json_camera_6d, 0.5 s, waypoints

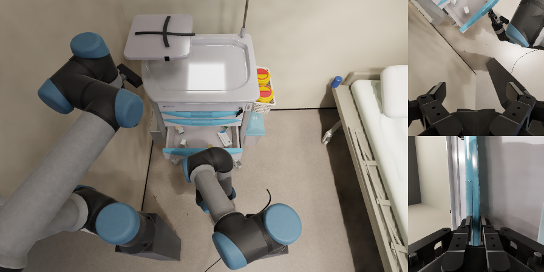R -14 137 1382, 0 -98 -21, 1 -21 98, 12. L -265 -66 777, 1 51 86, 74 57 -35, 85. Camera 938, -2 -51 -86
{"right": {"position": [-0.014, 0.137, 1.382], "rotation": [1.000, 0.004, -0.014, 0.014, -0.208, 0.978], "gripper": 0.012}, "left": {"position": [-0.265, -0.066, 0.777], "rotation": [0.667, -0.646, 0.370, 0.745, 0.571, -0.347], "gripper": 0.085}}

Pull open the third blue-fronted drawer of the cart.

{"right": {"position": [-0.014, 0.170, 1.365], "rotation": [1.000, -0.001, -0.016, 0.016, -0.198, 0.980], "gripper": 0.000}, "left": {"position": [-0.265, -0.066, 0.777], "rotation": [0.667, -0.646, 0.370, 0.745, 0.571, -0.347], "gripper": 0.085}}
